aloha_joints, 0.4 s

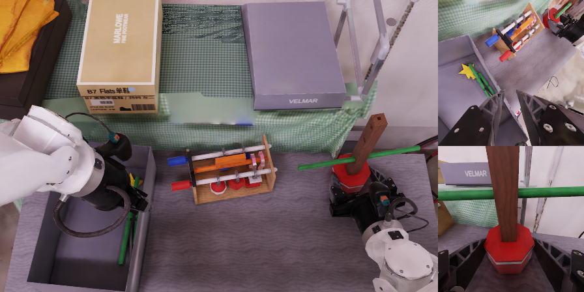R joints -98 -18 49 -112 59 -14 -26, 423 -270 -66, 91 16 -38, 18 -98 0, 72. L joints -61 -48 81 -124 -131 33 -10, 307 143 57, 1 -43 -90, -51 -78 36, 28. Camera 24 3 876, 44 0 -90, 1 -100 0
[-1.073, -0.832, 1.412, -2.166, -2.285, 0.573, -0.180, 0.32, -1.711, -0.312, 0.863, -1.953, 1.034, -0.236, -0.448, 0.82]

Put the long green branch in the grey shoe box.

[-0.944, -0.953, 1.239, -2.126, -2.311, 0.517, -0.154, 0.32, -1.711, -0.312, 0.863, -1.953, 1.034, -0.236, -0.448, 0.35]
